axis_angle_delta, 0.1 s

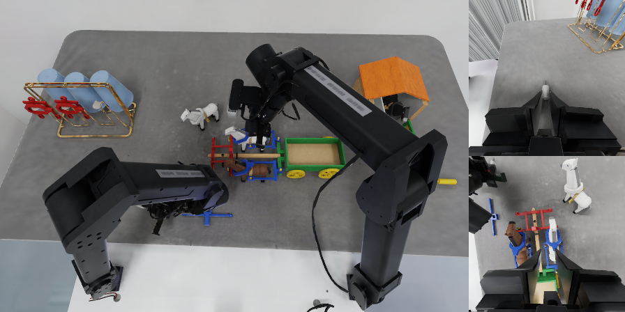R 356 -37 133, 3 31 -95, 100 -10 0, 26. L 197 226 27, 19 77 -61, 97 -24 1, 12. Camera 3 -16 717, 43 3 -90, 3 -100 -2

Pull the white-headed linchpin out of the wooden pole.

right position: 0.0 0.0 0.0; gripper: 2.5
left position: 0.0 0.0 -0.3; rotation: 0.76 0.60 -0.27 0.3; gripper: 0.0
